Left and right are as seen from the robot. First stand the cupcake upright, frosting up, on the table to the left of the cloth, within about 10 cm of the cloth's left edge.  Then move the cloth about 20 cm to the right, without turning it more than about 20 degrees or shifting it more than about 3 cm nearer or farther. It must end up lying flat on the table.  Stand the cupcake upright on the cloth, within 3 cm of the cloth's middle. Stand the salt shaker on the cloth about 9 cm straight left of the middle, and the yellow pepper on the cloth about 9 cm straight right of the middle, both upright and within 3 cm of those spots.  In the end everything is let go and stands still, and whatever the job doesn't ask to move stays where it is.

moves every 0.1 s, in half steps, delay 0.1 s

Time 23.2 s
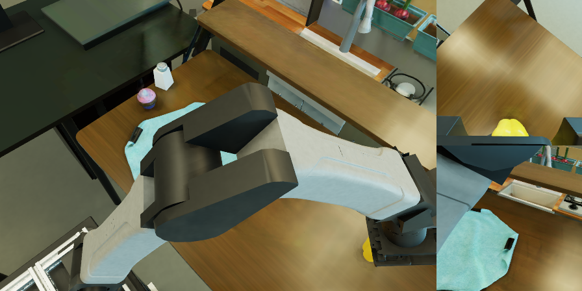C556 R572647292544590497492500400039

R482522497498496507490
R482522497498496507490
R484520496497498505490
R491514497499498502530
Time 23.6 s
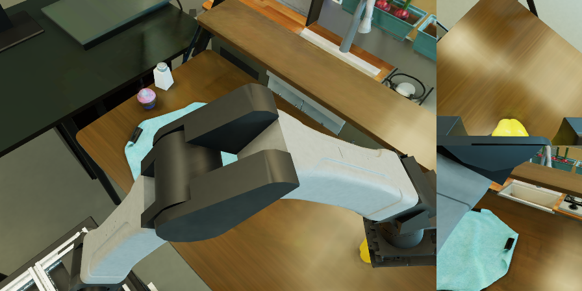C556 R570649292543590497493500400039

R498506499500500500530
R502500499500500500528
R502498499500500500507
hold
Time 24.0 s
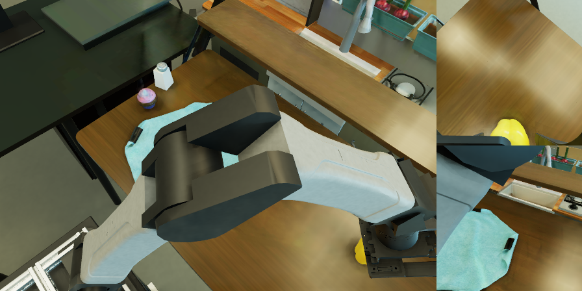C556 R569650292542591497494499400069

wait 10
R502496499
R502496501
R502496501
R502496501
R502496501
R502496499
R496470501
R488444502
R475426508501498496500
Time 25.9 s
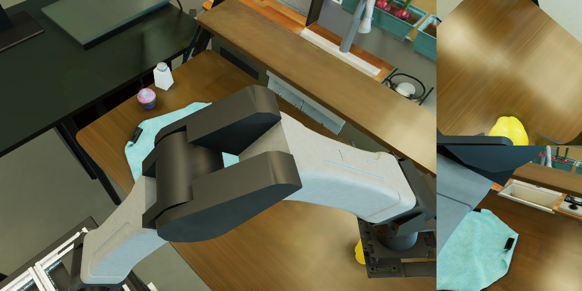C556 R568650291539592496494499400068

R467406514501496489500
R451404523502490487500
R427424529501484491500
R410458534501480498500
